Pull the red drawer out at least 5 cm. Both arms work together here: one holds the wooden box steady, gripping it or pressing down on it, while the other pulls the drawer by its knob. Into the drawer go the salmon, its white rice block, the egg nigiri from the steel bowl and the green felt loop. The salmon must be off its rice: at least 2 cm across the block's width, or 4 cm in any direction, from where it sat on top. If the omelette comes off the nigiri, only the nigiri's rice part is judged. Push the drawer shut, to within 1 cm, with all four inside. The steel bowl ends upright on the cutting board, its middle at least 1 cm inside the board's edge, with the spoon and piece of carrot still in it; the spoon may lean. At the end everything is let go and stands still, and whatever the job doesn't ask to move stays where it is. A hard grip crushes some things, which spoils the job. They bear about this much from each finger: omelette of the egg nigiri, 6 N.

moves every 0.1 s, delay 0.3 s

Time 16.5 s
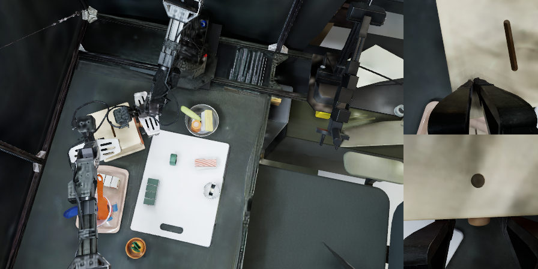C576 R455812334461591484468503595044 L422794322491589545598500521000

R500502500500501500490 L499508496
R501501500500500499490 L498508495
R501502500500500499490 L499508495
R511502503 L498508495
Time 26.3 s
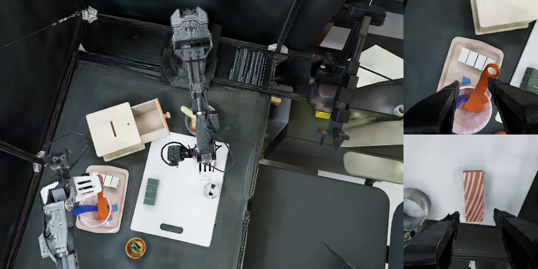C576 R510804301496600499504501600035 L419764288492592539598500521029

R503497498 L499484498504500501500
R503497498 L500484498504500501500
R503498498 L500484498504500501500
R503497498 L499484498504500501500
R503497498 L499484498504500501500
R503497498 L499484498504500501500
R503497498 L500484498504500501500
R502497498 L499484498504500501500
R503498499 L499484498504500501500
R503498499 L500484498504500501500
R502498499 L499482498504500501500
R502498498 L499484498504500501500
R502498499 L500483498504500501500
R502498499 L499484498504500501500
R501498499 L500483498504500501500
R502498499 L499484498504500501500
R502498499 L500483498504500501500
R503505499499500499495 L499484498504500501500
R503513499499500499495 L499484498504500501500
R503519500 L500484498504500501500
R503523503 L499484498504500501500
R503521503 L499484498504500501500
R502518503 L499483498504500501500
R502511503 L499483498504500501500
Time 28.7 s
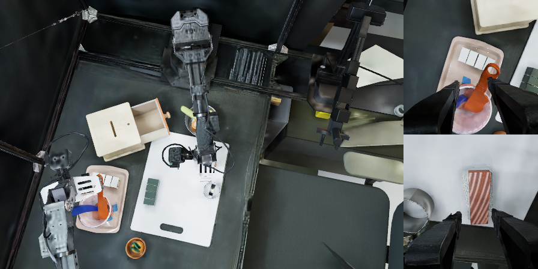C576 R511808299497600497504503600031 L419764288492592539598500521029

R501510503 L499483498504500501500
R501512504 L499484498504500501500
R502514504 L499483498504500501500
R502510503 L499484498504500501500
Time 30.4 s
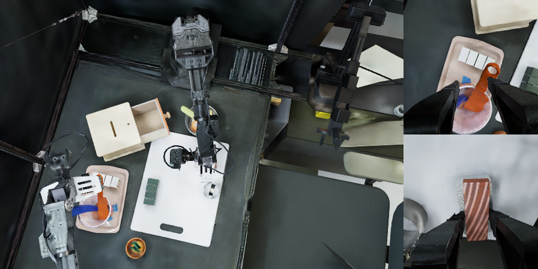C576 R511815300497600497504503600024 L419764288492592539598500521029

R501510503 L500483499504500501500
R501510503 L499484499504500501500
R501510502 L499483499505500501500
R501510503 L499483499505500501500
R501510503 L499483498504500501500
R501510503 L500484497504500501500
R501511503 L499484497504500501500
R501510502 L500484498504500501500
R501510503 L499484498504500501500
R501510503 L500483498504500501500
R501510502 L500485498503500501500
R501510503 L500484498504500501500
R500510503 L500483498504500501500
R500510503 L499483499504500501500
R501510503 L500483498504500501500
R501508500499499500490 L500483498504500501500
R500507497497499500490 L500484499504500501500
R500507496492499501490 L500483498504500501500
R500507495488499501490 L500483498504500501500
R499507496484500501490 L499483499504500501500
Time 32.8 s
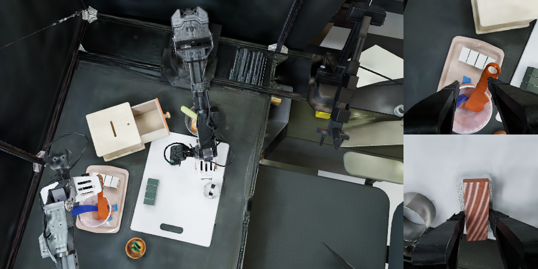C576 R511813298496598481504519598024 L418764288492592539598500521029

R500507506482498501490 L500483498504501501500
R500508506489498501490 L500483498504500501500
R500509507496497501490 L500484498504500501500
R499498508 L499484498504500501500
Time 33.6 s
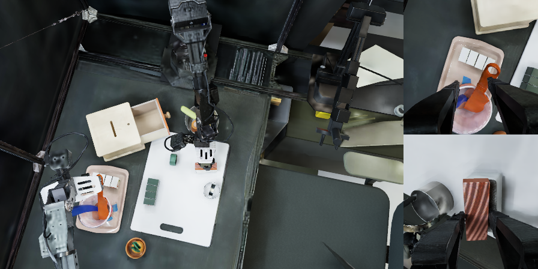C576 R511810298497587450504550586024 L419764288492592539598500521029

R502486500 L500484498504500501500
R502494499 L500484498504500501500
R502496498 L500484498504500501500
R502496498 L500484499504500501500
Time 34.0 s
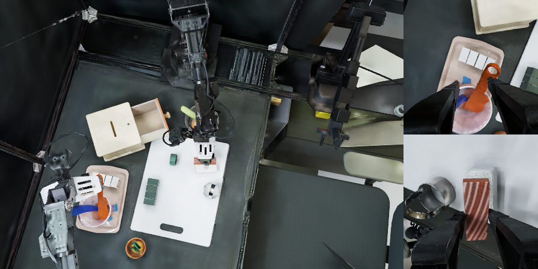C576 R510803300496588452505548588024 L418764288492592539598500521029

R502495497 L499483499504500501500
R502496498 L500483498504500501500
R502496498 L500484498504500501500
R502497498 L500484499504500501500
R502497499 L500483499504500501500
R502497499 L500483498504501501500
R502497499 L500483498504500501500
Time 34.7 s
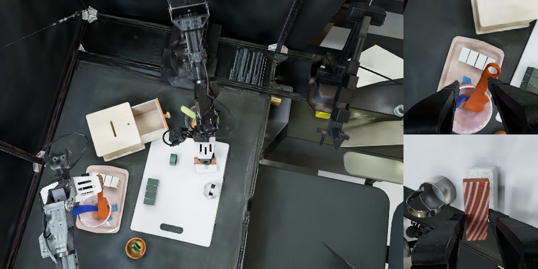C576 R511802300496588452504548588024 L419764288492592539598500521029

R501497498 L500483498504500501500
R501498499 L500484499504500501500
R502498499 L500484499504500501500
R502498499 L500483498504500501500
L500483498504500501500
R501498499 L499483499504500501500
R501498499 L500483499504500501500
R501498499 L499483498504500501500
R501498499 L500483499504500501500
R501498498 L499483499504500501500
R502498498 L499483498504500501500
L500484499504500501500
L499483499505500501500
R500498499 L499483499504500501500
R501498499 L500483498504500501500
L499484498504500501500
L500483498504500501500
R501498499 L500484499504500501500
L499483498504500501500
L500483499504500501500
L500483499504500501500
L499483499504500501500
L500483499504501501500
L499483499505500501500
L500483499505500501500
L499483499504500501500
L499484498504500501500
L499484498504500501500
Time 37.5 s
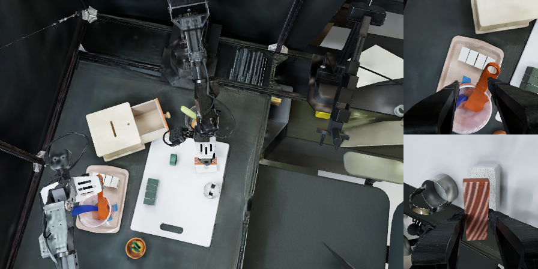C576 R511801300496587452504549587024 L419764288492592539598500521029

L499484498504500501500
L499483498504500501500
R497488503501499502490 L499483498504500501500
R493476504501498503490 L499484498504500501500
R484462511503496505490 L499483498504500501500
R476455516504496506490 L500483498504500501500
R469462520505497506490 L499484498504500501500
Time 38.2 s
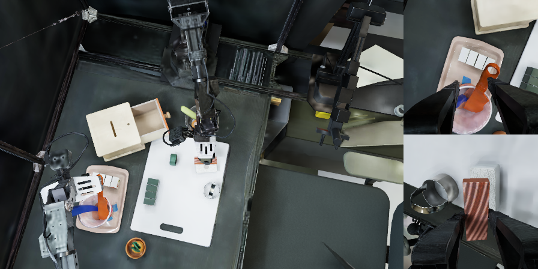C576 R511799300496588452502548588024 L419764288492592539598500521029

R466473522505498506490 L499484498504500501500
R466482522506498505490 L499483498504500501500
R466486522505497505490 L499483499504500501500
R465490523505497505490 L499483498504500501500
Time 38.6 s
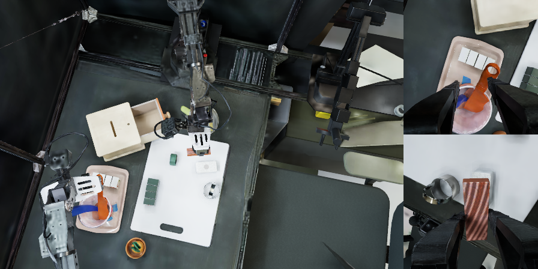C576 R504785306493589456492544589024 L419764288492592539598500521029

R464492524505498505490 L499483498504500501500
R463496526506498506490 L500483498504500501500
R463501527507497506490 L499484499504500501500
R465503527507497505490 L500483499504500501500
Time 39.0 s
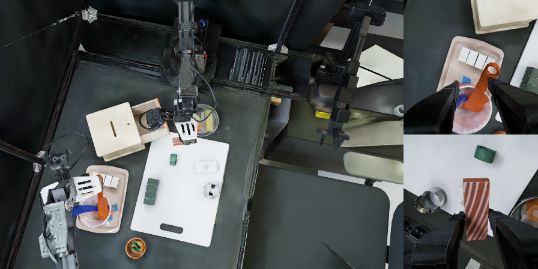C576 R493780314489591459483539591024 L419764288492592539598500521029

R464507528507497505490 L499483499504500501500
R464509529507498504490 L500483499504500501500
R466510527507498504490 L499483499504500501500
R477509519505500502490 L500483499504500501500
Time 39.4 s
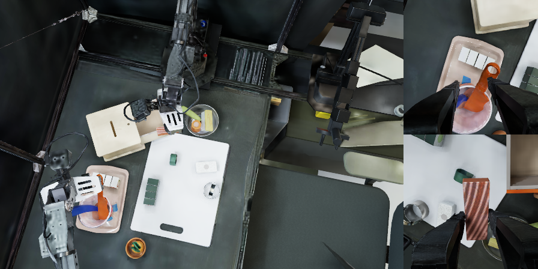C576 R481778322484592464475532591024 L419764288492592539598500521029

R482511516505500502490 L499482499505500501500
R484512514505499502490 L500483499504500501500
R482513515505499502490 L498483499504500501500
R483513514504500501490 L500483499504500501500
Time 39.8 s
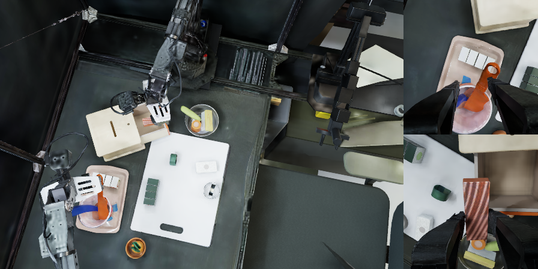C576 R471779329480593468470526592024 L419764287492592539598500521029

R487511511503501501490 L499484499504500501500
R491511508 L500483499505500501500
R494512507502500500490 L500483499504500501500
R494513507 L500483499504500501500
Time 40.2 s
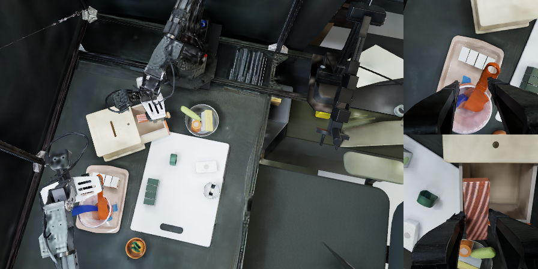C576 R466781333478593470466521592024 L419764287492592539598500521029

R494513506502501500490 L499483498504500501500
R494513506 L500483499504500501500
R495512505 L500483499504500501500
R496511506503501499490 L499483499504500501500
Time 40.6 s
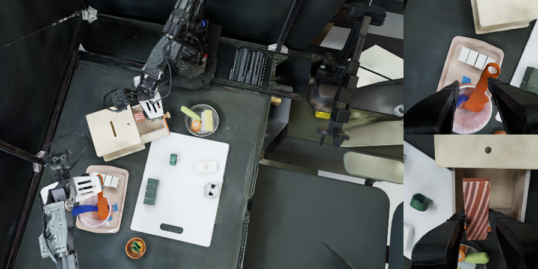C576 R464783334478593471465520591024 L419764288492592539598500521029

R498509504503501499490 L500483499504501501500
R498508503503501499490 L499484499504500501500
R499508503 L500483499504500501500
R499508503 L499483499504500501500
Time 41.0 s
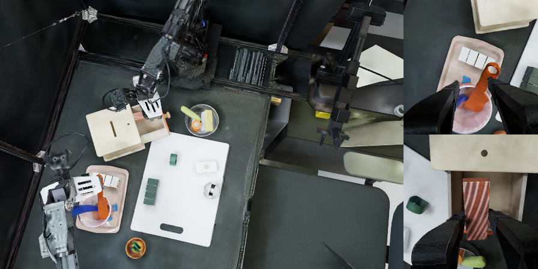C576 R463784335477593471464520591024 L419764287492592539598500521029

R499507503 L499483499504500501500
R499507503 L499483499504500501500
R499507504502502499490 L500483499505500501500
R499507503 L499483499505500501500
R499507503 L499483499504500501500
R499507503 L500484498504500501500
R499507503 L499484498504500501500
R499507503 L499483498504500501500
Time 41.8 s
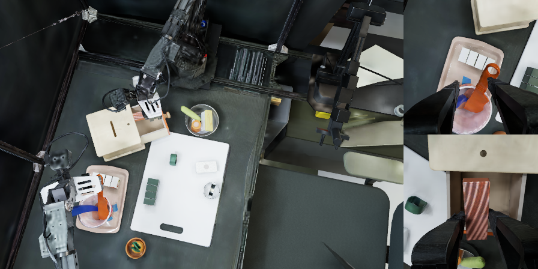C576 R463785335477593471464519591024 L419764288492592539598500521029

R499508503 L499484498504500501500
R499515503 L499484498504500501500
R499523504 L499484498504500501500
R499531504 L499483498504500501500
R499534504502502498490 L499484498504500501500
R499535504502502498490 L499484498504500501500
R499536504502502499490 L500484498504500501500
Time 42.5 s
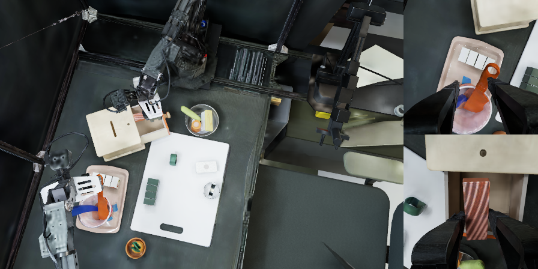C576 R463788335477593471464519591024 L419764288492592539598500521029

R499536504502502499490 L499483498504500501500
R499536504 L499484498504500501500
R496533502 L499484499504500501500
R493530501502502498490 L499483498504500501500
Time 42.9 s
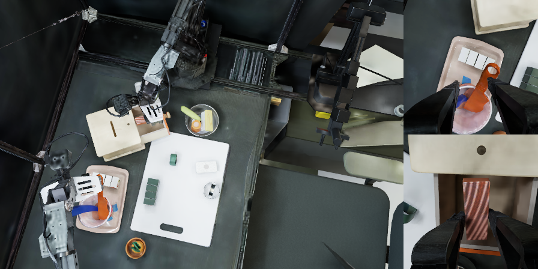C576 R463797335477593471464519591024 L419764288492592539598500521029

R493521501 L499483498504500501500
R491516501502502498490 L499484498504500501500
R490514500 L499483499504500501500
R489512499 L499484498504500501500
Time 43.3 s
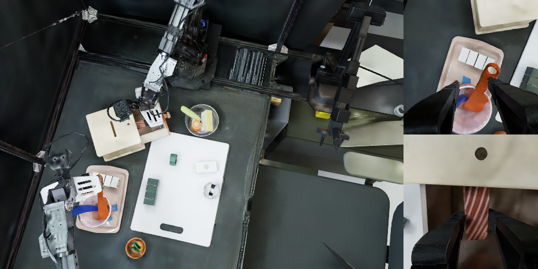C576 R461806334477593471464519591024 L419764288492592539598500521029

R490508498 L499483498504500501500
R492507498 L499483498504500501500
R491507498 L499484498504500501500
R491507498 L499484498504500501500
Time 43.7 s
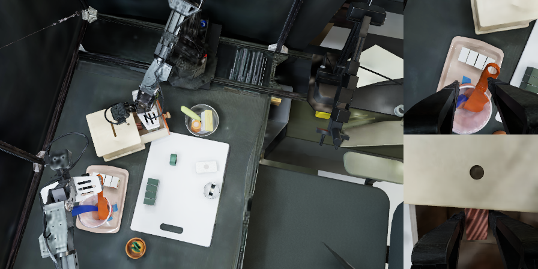C576 R459810334478594473464518591024 L419764288492592539598500521029

R491507498 L498484498504500501500
R492505498 L499483498504500501500
R494505500 L499483498504500501500
R494503501 L499483498504500501500
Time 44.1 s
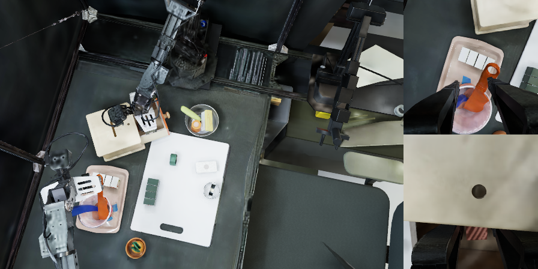C576 R456811332478594473464518591024 L419764288492592539598500521029

R495503501 L498483498504500501500
R496503502 L499483498504500501500
R496503502 L499483498504500501500
R496503502 L499483498504500501500
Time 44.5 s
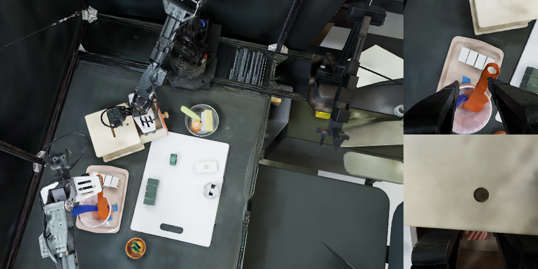C576 R456811332478594473464518591024 L419764288492592539598500521029

R496503501 L499483499504500501500
R496503502 L499483498504500501500
R496502501 L500483499504500501500
R496503502 L499483498504500501500
R496503502 L498483498504500501500
R495503501 L499483499504500501500
R496503502 L499483499504500501500
R496503502 L499483499504500501500
R496503501500502500514 L499483499504500501500
R496502501500502500507 L499484498504500501500
R496502502 L499483499504500501500
R496503502 L499483499504500501500
R496503501 L499483499504500501500
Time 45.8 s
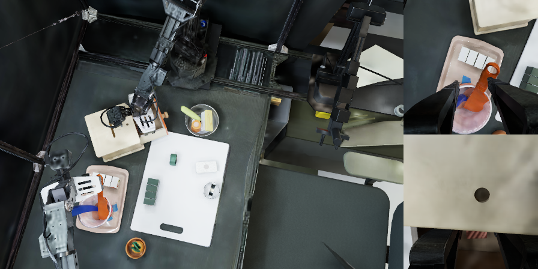C576 R456811332478594473464518591029 L419764287492592539598499521029

R497503502 L499483499504500501500
R497503502 L498483499505500502500
R504493505 L499483499505500501500
R511483508 L500483499505500501500
R515471510 L500483498504500501500
R519467510 L500484497504500501500
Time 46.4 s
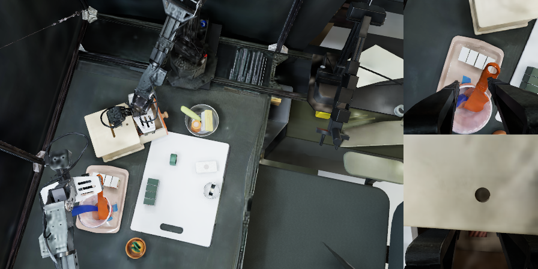C576 R456811332478594473464518592030 L419764288492592539598500521029

R512457507 L500484498504500501500
R506450504 L500483498504500501500
R506446498 L500483498504500501500
R511447493500502498500 L500484498504500501500
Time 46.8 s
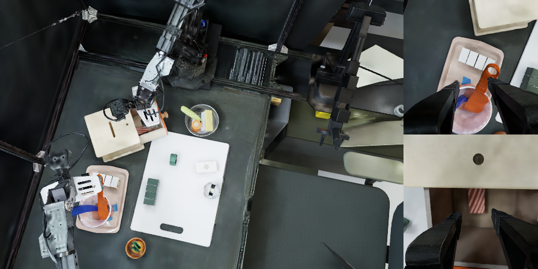C576 R460800335478594473465518592030 L419764288492592539598500521029

R522466485501503496517 L500484497504500501500
R529484480502504495517 L499483498504500501500
R533495476502504495511 L499483498504500501500
R522501484502502497500 L500483498504500501500
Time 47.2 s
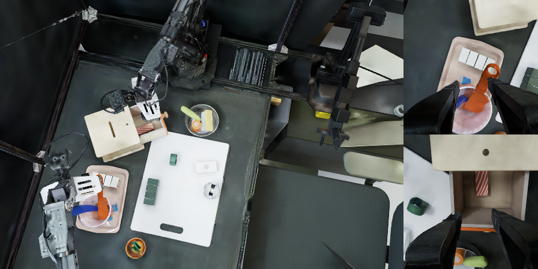C576 R463782334478594473466519592034 L419764288492592539598500521029

R521503484502502497500 L499483498504500501500
R523505481502504496500 L500484497504500501500
R532505475502504495500 L499483498504500501500
R522504482502502497500 L500483498504500501500
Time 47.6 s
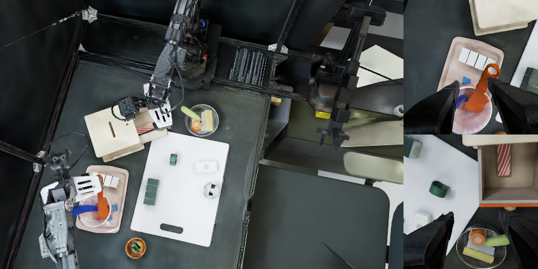C576 R473779327482595474470520593047 L419764288492592539598500521029

R522508483502502497500 L500484498504500501500
R524510480502504496500 L499484498504500501500
R531512476502505495500 L500483498504500501500
R523510483502503496500 L499483498504500501500
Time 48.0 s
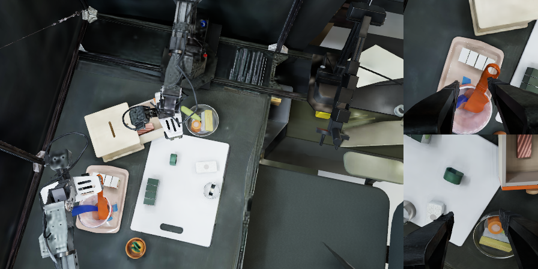C576 R482779320485596476474520594048 L419764288492592539598500521029

R521511483501503497500 L499483498504500501500
R524514480501504496500 L500484498504500501500
R530518477502504495500 L500483498504500501500
R523514484502502497500 L500484498504500501500
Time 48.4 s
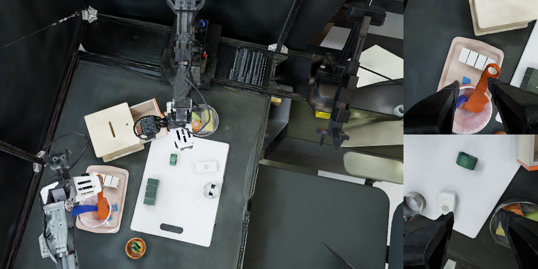C576 R491782314489597478478520596048 L419764288492592539598500521029

R520516485502503497500 L500484498504500501500
R522519482501505496500 L500483498504500501500
R527522479502504496500 L499484498504500501500
R524525482502503496500 L499484498504500501500
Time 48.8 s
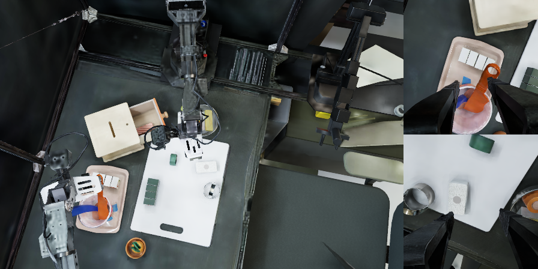C576 R499786307492597479482519597048 L419764288492592539598500521029

R519525487502503497500 L500484498504500501500
R513523490501503497500 L500483498504500501500
R508516493501502498500 L499483498504500501500
R505514495 L500484498504500501500
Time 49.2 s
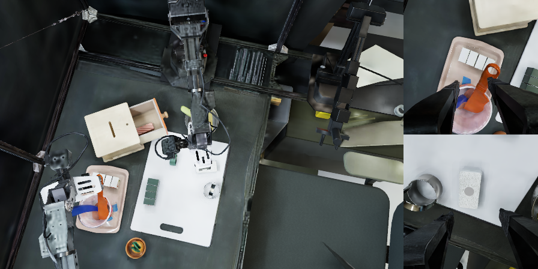C576 R507793301496598481487518597048 L419764288492592539598500521029

R503514497500502499500 L500483498504500501500
R503515498 L500483498504500501500
R502515500501502499500 L500483498504500501500
R502515502502502499500 L500483498504500501500
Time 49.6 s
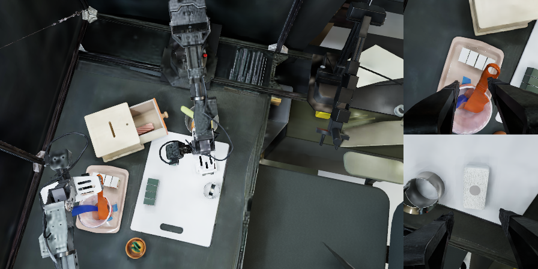C576 R510798299498598481488519598048 L419764288492592539598500521029

R501515504503502499500 L500484498504500501500
R501515503502502500500 L499487498503500501500
R500515504502502500500 L500488499
R500512504 L499488499503500501500
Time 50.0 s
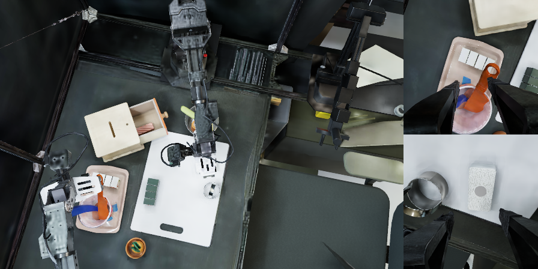C576 R511801297499598480489520597048 L419763288492591540598500521029

R499510505 L499489499
R499507504 L500489499
R500506505 L499489499
R499506504 L499489499
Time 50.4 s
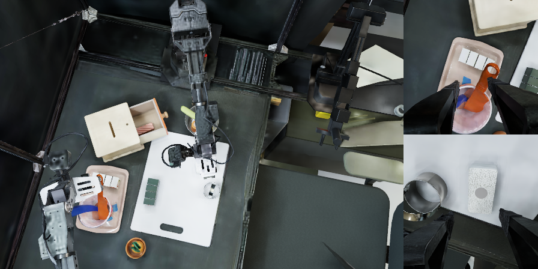C576 R512803297499598480490520597048 L419762287492591540598500521029

R499507505 L499488499
R499506505 L500489499
R499507505503502500500 L499488499
R499507505 L500490499
R499506505 L500491500
R499505504 L500492500
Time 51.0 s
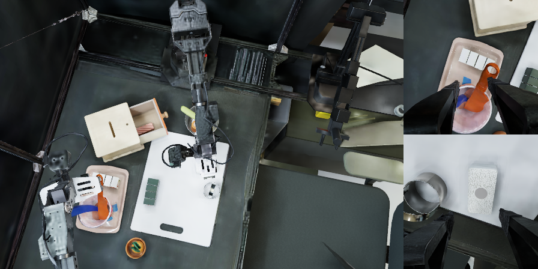C576 R512803297499598480490520597048 L419762287491591541598500521029

R499505503 L500492500
R499505503 L500492500
R499504503 L500492500
R500503502 L499492500
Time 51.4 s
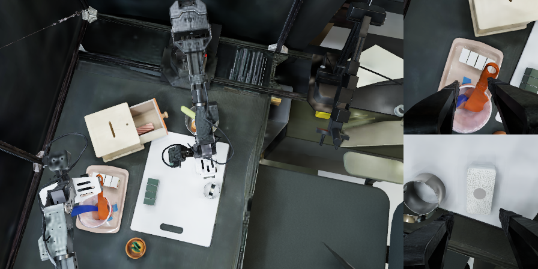C576 R512804297499598481490519598048 L419762287491591541598500521029

R499503503 L500492500
R499503503 L500492499
R499503502 L500493500
R499504503 L500492500
R499503503 L499492499
R499503502 L500492500
R499503502 L499492500
R499503503 L500492500
R500503502 L500492500
R499503502 L500492500
R500511504500503500500 L500492500
R501520505499506500500 L499492500
R502528505500505500500 L499492500
R502531504500504500500 L499492500
R501529503 L499493500
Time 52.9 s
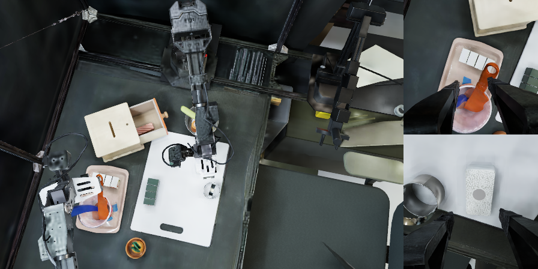C576 R512805297499598481493519598048 L419761287491591541598500521029

R500526502 L500492500
R499521502 L499492500
R499519502 L500492500
R499513503 L500492500
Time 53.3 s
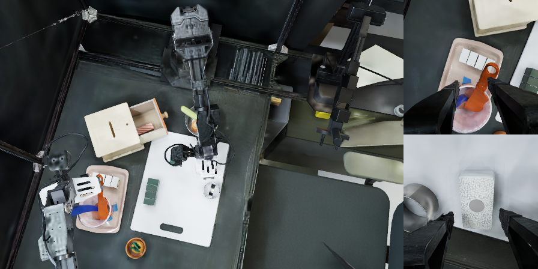C576 R513814297498598479498521598048 L419761287491591541598500521029

R499509504 L499492500
R498506504 L499492500
R499506504 L500492500
R498505504502500501477 L500492500
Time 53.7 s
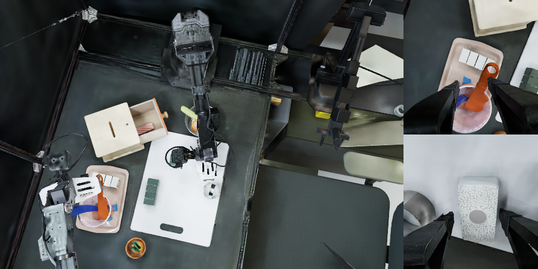C576 R513818297498598479498521598048 L419761287491591541598500521029

R499505504501500501477 L499492500
R499504504501500501486 L500492500
R499504504501501500488 L500492500
R499504503501501500488 L499492500
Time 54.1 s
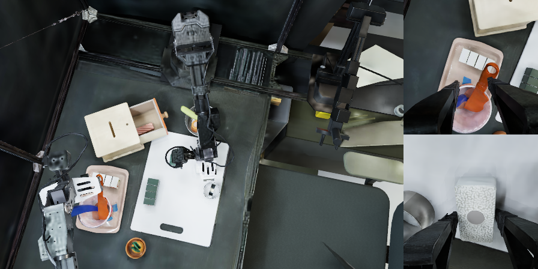C576 R513818297498598479497521598038 L419761287491591541598500521029

R499505504501501500488 L500492500
R498498505 L499492500
R499491507 L499492500
R498483507 L500492501
R499478507 L500492500
R495460507502499501490 L499492500
